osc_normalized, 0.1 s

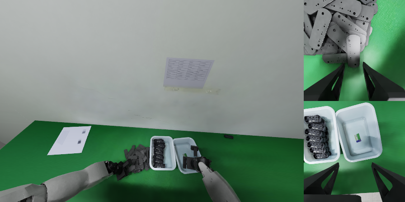R 414 -223 206, 36 -5 -93, -15 -99 0, 89. L 409 248 27, 16 -39 -91, -87 -48 6, 48. Base. Camera 155 60 985, 76 -1 -65, 0 -100 2

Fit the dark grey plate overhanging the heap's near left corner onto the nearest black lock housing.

[0.000, 0.000, 0.000, 0.000, 0.000, 0.000, -0.99, 0.004, -0.004, -0.008, 0.000, 0.000, 0.000, -0.05, 0.000, 0.000, 0.000]
